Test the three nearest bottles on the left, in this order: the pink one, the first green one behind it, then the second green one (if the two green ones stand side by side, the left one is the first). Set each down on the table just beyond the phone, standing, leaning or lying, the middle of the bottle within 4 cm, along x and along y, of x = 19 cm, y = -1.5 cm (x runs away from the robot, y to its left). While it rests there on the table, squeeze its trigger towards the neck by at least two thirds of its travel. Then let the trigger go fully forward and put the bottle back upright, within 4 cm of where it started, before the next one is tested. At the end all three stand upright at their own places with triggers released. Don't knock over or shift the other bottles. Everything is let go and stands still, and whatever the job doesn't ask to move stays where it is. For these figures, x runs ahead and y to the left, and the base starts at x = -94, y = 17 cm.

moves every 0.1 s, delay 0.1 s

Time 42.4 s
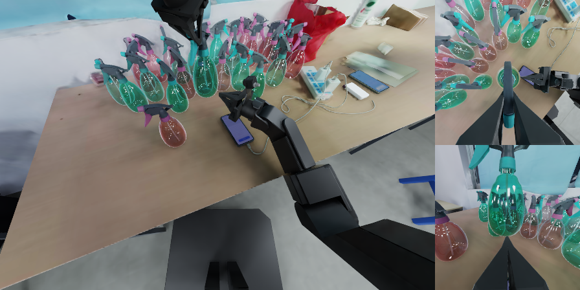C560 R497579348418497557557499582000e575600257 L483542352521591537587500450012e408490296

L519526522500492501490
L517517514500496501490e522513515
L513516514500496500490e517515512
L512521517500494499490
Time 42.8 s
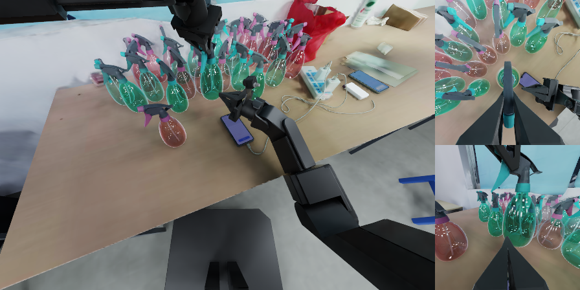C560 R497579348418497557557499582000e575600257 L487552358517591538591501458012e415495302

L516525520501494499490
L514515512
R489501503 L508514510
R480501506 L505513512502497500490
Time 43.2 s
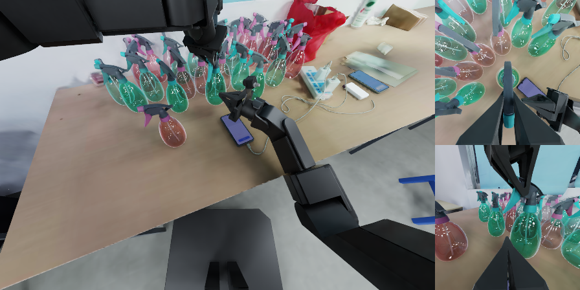C560 R496579348418497557557499582000e575600258 L491561362516591539593499463012e420502306

R476500507 L507518511500497500490
R480503507 L508516507
R485503508 L505509507501499501490
R486503507 L502505506
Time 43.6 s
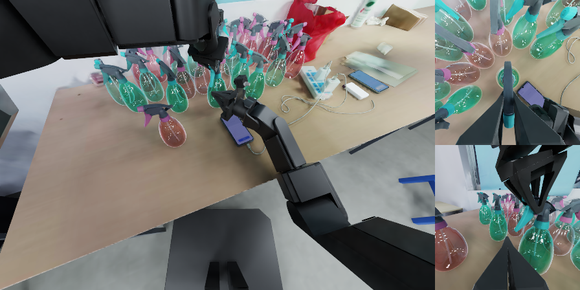C560 R490579349418495557557500582000e570601259 L492568365515591539594499465012e423507308

R486503506 L504504504e505507502
R488502506 L504504504e504508502
R490503506 L505505502
R490502505 L505505502
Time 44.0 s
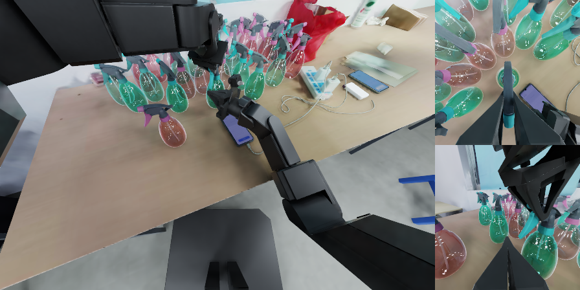C560 R486579350418496557557500582000e567601261 L492571366514590541594501466012e423510308

R489502505 L505507501
R490502505 L506507501
R493502504 L505507500
R496502503 L505507500
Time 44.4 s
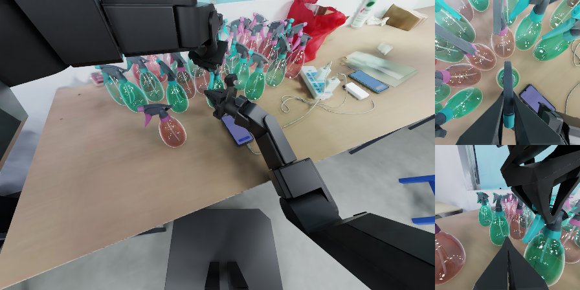C560 R483579351418496557557500582000e565600262 L492571367514590541594500466012e423510308

R497502503 L504506500
R497502503 L504506500
R497502503 L504506500
R498501502 L504506500
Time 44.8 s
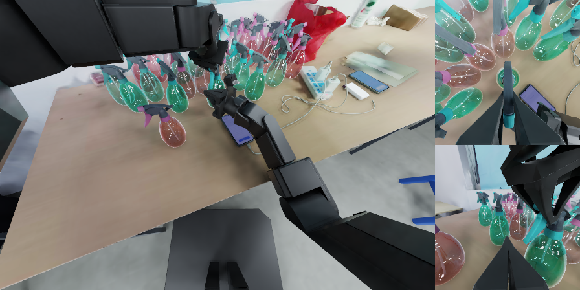C560 R483580351418496557557500582000e565600263 L492571367515590541594500466012e423510308

L504506500
L504506500
L504506500
L504506500
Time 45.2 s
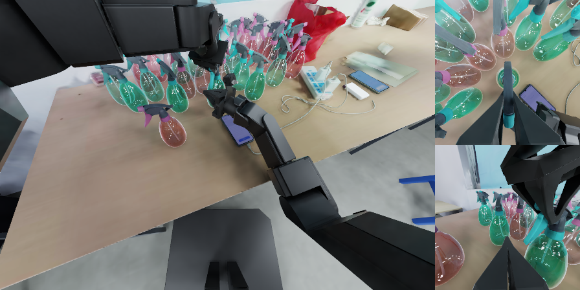C560 R483580352418496557557500582000e565600264 L492571367515590541594500466012e423510308

L504506500
L504507500
L504506500
R503497507 L504507499
R505494515500502500500 L504508500
R506494514 L504508499
R506497511 L504508499
R507501511 L504508499
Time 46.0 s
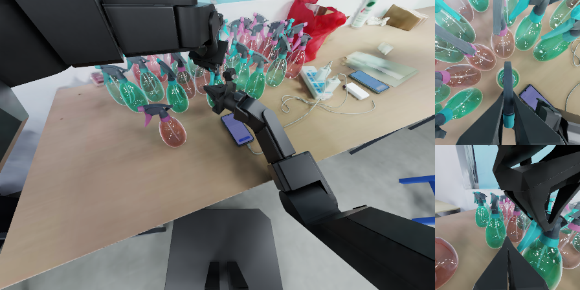C560 R483578355418497558558499582000e565598267 L492571367515590541594500466012e423510308

R508501514 L504508499
R509499513 L504508499
R510500510 L504508499
R511500510 L504508499
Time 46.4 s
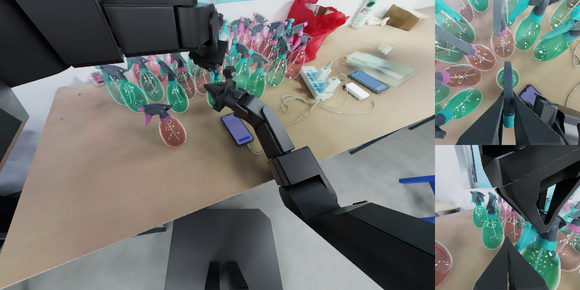C560 R483579359418497557557499582000e565597269 L492571367515590542594500466012e423510308

R511499511 L504508499
R512498512 L503508499
R512497511e509494507 L504508499
R511497508e508495505 L503508499
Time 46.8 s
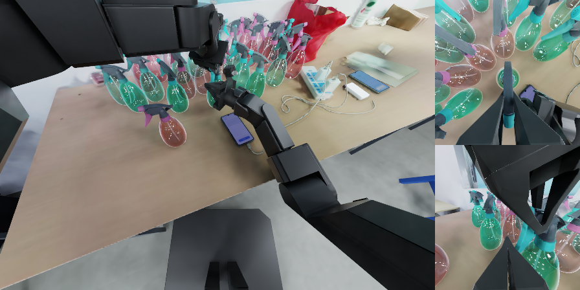C560 R484578361418496557557500582000e565596271 L492571367515590542594500466011e423510308

R510499505 L503508499
R509502503 L503508499
R509502503 L503508499
R509502502 L503508499
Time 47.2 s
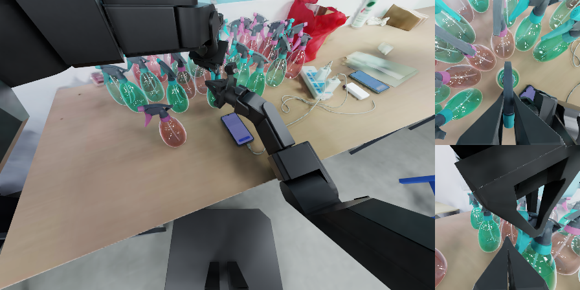C560 R484578362418496557557500582000e566595272 L492571367515590542594500466011e423510308

R507501502 L503508499
R504500501 L503508499
R502499501 L503508499
R502499500 L503508499
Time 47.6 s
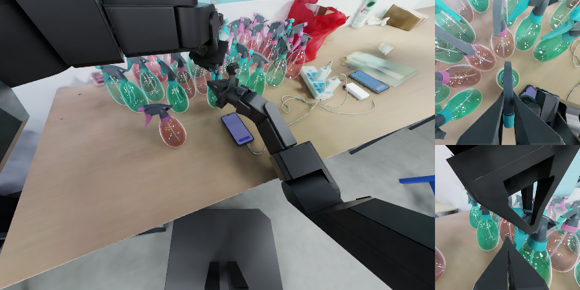C560 R486578362418496558558500582000e567595271 L492571367515590542594500466011e423510308

L503508499
L503508499
L503508499
L503508499
R496500485 L503508499
R493500471 L503508499
R492500468 L503508499
R506502472 L502508499
R519500475 L502508499
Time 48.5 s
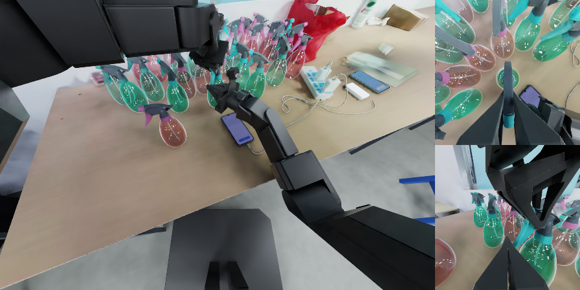C560 R486579355419497558558500581000e569598265 L493571367515590542594500466011e423510308

R522498480 L502508499
R523500485 L500499494
R521498485 L498490489
R515498489 L497477484499502500490
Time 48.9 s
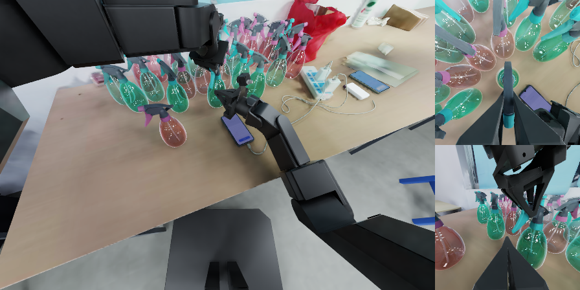C560 R494578349419497558558500581000e574600260 L492571366515590542594500466011e423510308

R506501494 L494465482500505500490
R498499496 L493458486501504499490
R498499496 L492454489503505499490
R498499496 L491454488503508499490
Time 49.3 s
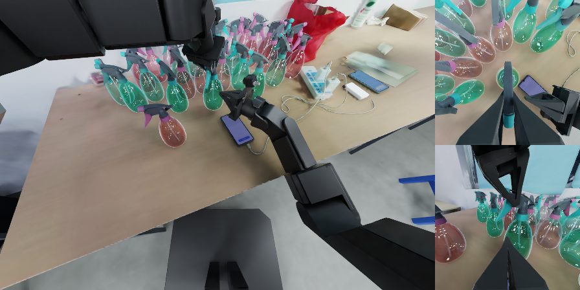C560 R497579348419497558559499581000e577600258 L489564359515591538593500462011e417505305

R497499496 L489453486502508499490
R498500497 L493461492503505499490e483485488
R499500498 L492462492503506498490e481488487
L489463489502510498490
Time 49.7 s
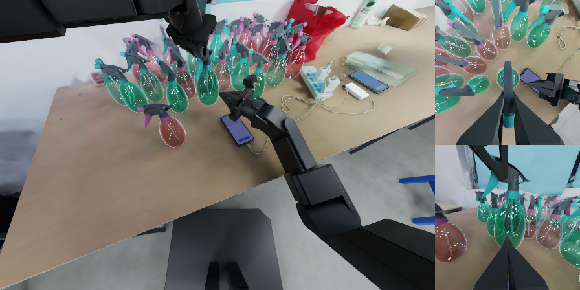C560 R497579348419497558558499581000e577600258 L485552354519591537588501452011e408499299

L481460486501509499490
L486461494504505498490
L487464492504507498490
L482469487502511499490
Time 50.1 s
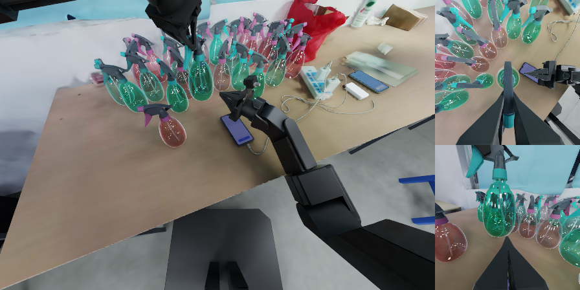C560 R497579348419497558558499581000e577600257 L479544349523591534582500443011e401496294

L473464488502511499490
L480467495503506498490
L480472495503506498490
L475476491502510498490e479489474
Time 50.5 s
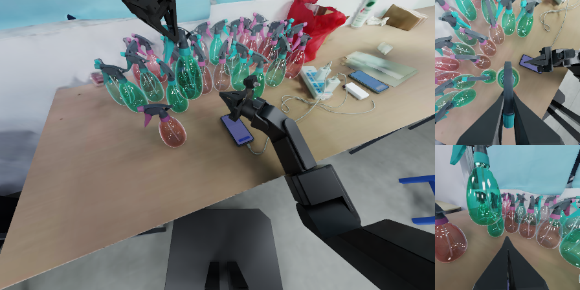C560 R497578348419497558558499581000e576600257 L470538344527592530573500432011e391494285

L464473493503509498490e474489468
L471475499503504499490
L473487501501504499490
L470492498501509499490
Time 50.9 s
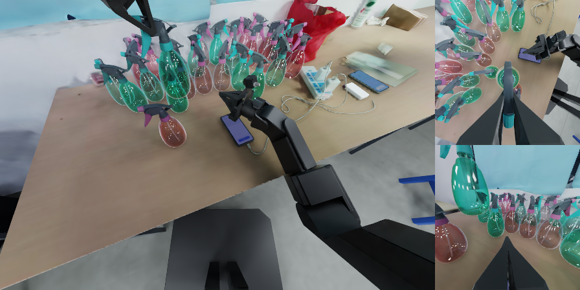C560 R497578347419497558558500581000e576600257 L460533339533591526560501420011e383494275

L460495499501508498490
L469494503500503498490e489496482
L475506505499504498490e494497490
L476513505501509500490
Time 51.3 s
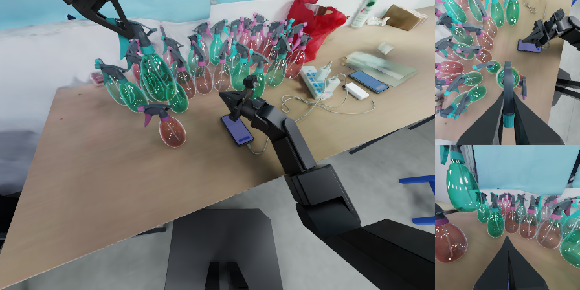C560 R497578347419497558558500581000e576600257 L449534337536591521551500414011e378496269

L468514509501507499490
L474511509
L482520510499500500490
L488524509501505500490
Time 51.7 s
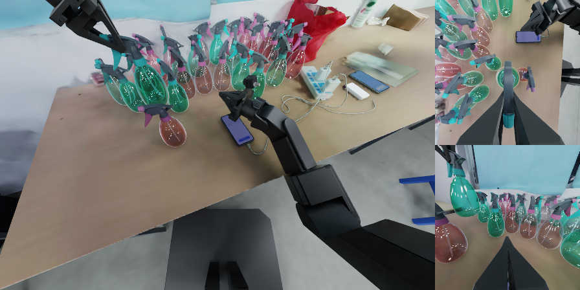C560 R497578347419497558558500581000e576600257 L441541338538591518540501408011e377498268

L486529509499504499490
L488531510499502500490
L491531511500502500490
L495522507
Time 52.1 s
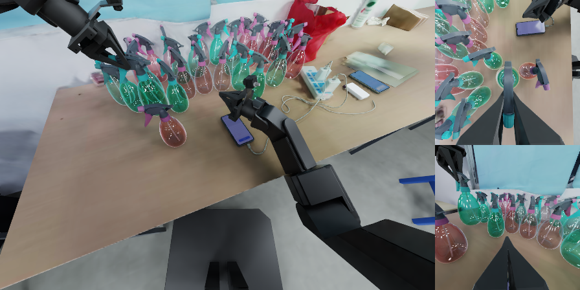C560 R497578347419497558558500581000e576600257 L436553340540590515533502406011e377503269

L497520507500501500490
L501517508
L502516507
L502512506
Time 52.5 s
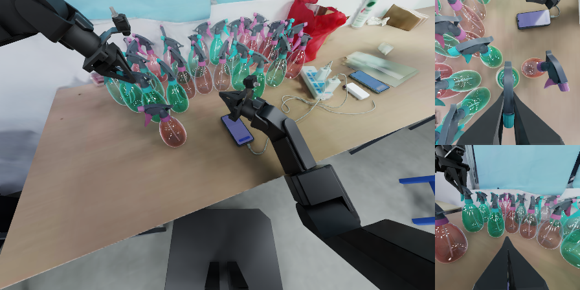C560 R497578347419497558558500581000e576600257 L434564341540591514531501405011e377507271

L503508506
L503507506500501499490
L503505506
L502501507
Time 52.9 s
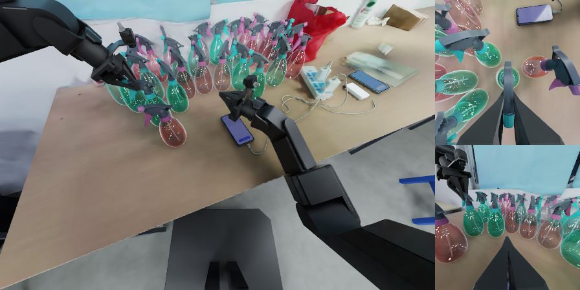C560 R497578347419497558558500581000e576600257 L434569341540591513530500405011e377509272

L502501506
L503502506
L503504505
L503503505
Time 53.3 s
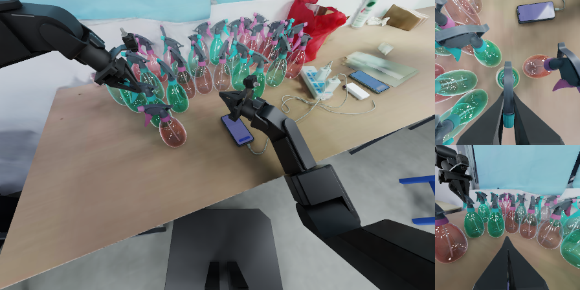C560 R497578347419497558558500581000e576600257 L434571341540591513530500405011e377510273

L503502504
L503501504
L503501504
L503501504
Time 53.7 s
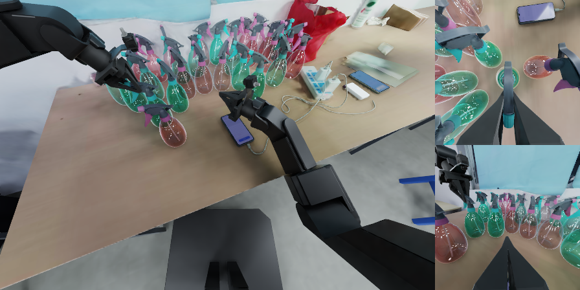C560 R497578347419497558558500581000e576600257 L434571341541590514530501405011e377510273

L503501504
L502500503
L502500502
L501500501
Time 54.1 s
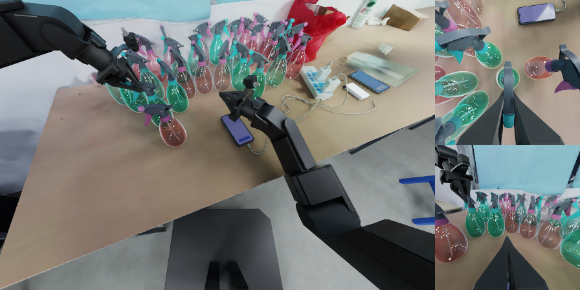C560 R497578347419497558558500581000e576600257 L435571342541590514530501405011e378510273

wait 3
L501500500500500500524
L501500500500500500524
L500500500500500500520
L499497501
L498497501
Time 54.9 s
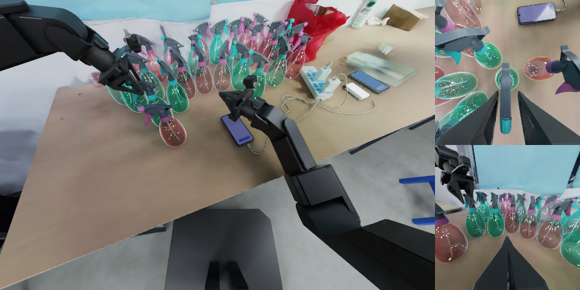C560 R497578347419497558558500581000e576600257 L435572342541590513530500405034e378510274

L498497501
L498497501
L498482501501500500513
L499468500500500500513
L504456507502506501510
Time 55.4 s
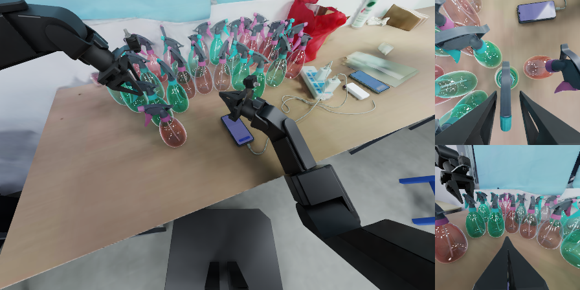C560 R497578347419497558558500581000e576600257 L435570342540591512530499405043e379509274

L505456513504511505500
L509472520503513506500
L513482521503516506500
L510490522502516507500
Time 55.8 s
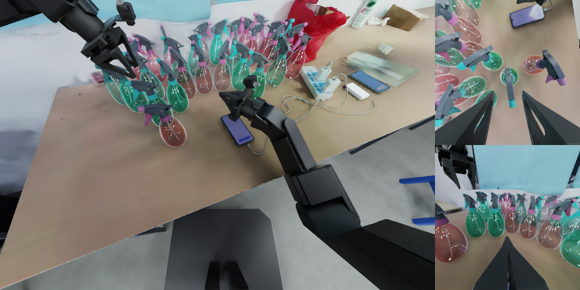C560 R497578347419497558558500581000e576600257 L437557345536593507512503401049e384503279

L507489523503515508500
L507487524504514507507
L508487522504515507507
L509487523503515507506
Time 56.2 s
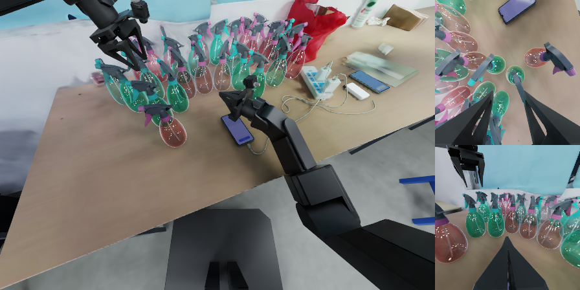C560 R497578347419497558558500581000e576600257 L440556351526597501486505401053e395500290

L511485523503515506500
L512483525504515506500
R501502501496500499500 L517471517501518502500e553437509
R500493501 L508459522505521511505e557436507
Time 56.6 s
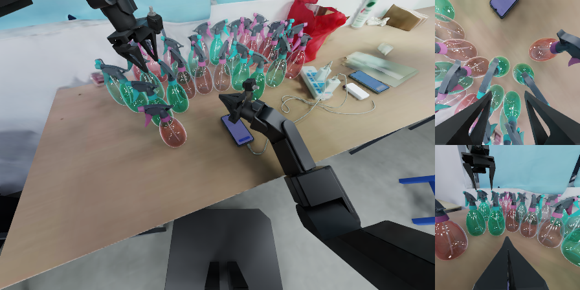C560 R497580347418498558558500582000e576600257 L442559359516599499466504406057e410493298

R500494502 L518465517503522508505e554451505
R500494502 L518484506500517507500e541471505
R500495502 L509495502500512508500
R500496501 L504496503499508503500
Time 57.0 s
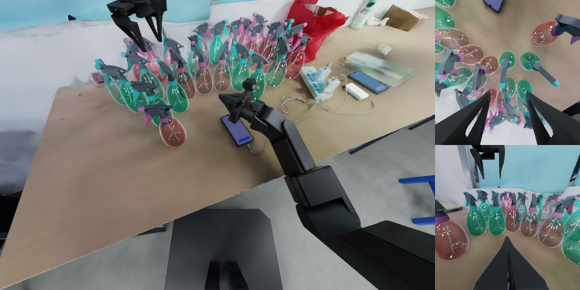C560 R497580347418497558558500582000e576600257 L447551365508600500446504416061e425480301

R500496501 L501493506501507505500
R500496501 L506491506502506504500
R500496501 L505490506502506503500
R500496501 L503490508502506503500e505499501
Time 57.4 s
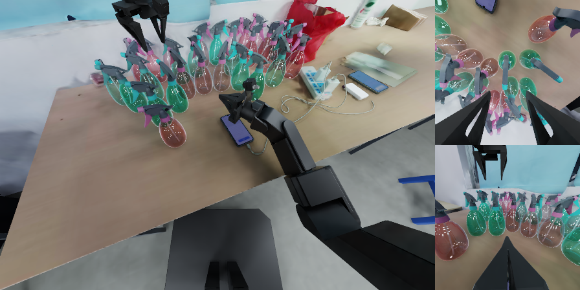C560 R497580347418497558558500582000e576600257 L448551366504600499438501421061e430478301

R500497501 L503490507502505503500e503501502
R500498501 L510495503500503498500
L507500500
L505500500
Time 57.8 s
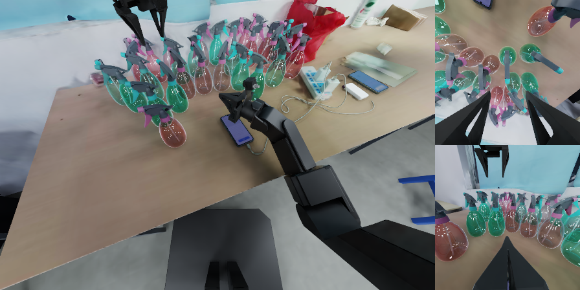C560 R497580347418497558558500582000e576600257 L447548368500600501434500425061e432478302

L503500500
L503500500
L502500500
L502501500
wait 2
